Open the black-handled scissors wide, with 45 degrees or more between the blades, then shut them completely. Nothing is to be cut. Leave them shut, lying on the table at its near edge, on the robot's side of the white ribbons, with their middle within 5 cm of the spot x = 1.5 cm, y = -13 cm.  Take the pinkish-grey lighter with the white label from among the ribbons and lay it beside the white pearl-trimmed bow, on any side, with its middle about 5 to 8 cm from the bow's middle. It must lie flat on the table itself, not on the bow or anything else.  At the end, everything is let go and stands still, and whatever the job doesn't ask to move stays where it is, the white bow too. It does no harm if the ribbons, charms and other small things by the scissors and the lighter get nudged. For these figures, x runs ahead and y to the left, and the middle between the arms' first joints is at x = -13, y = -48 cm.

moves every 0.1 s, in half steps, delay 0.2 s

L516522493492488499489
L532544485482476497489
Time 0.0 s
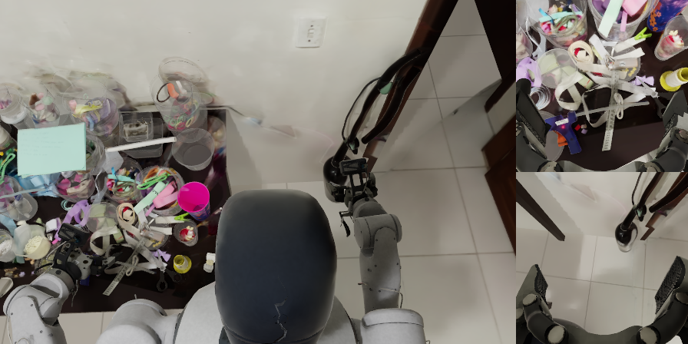C566 R558789377488558581599499515121e569784254 L385784329531558575592502461121e401746211

L549554479479474494481
L549554479481474494487e537498478
L549554479481474494481e535500484
L549554479478474496487
L549552481478474496481
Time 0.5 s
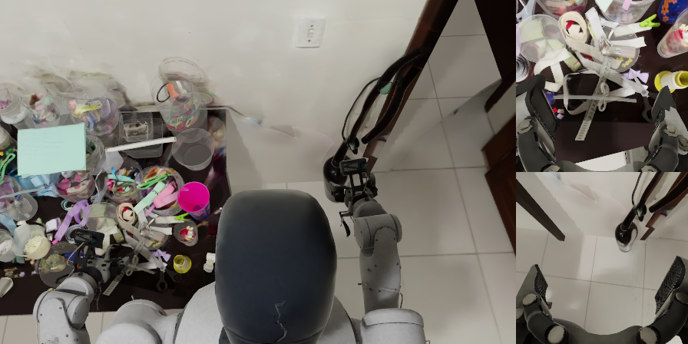C566 R558789377488558581599499515121e569784254 L392796326515569571599495483098e409746207

L550550483481474494487
L549548485481474493481
L551544486481474493487
L551540486481474494483
L551538486481474494488
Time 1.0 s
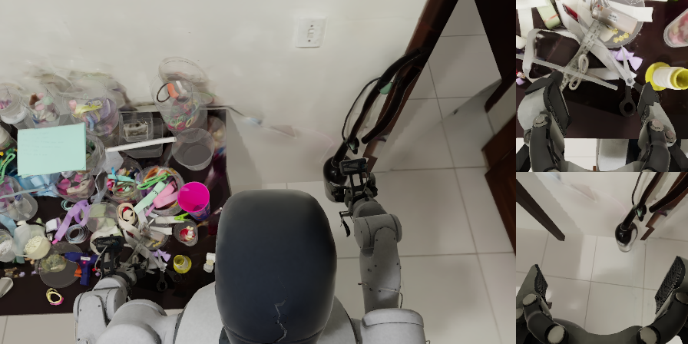C566 R558789377488558581599499515121e569784254 L402810320501582558599491512069e417750207

L550534488483474495483
L550530488483474495489
L552528488481474493485
L550526488481474493489
L532514496491486496493
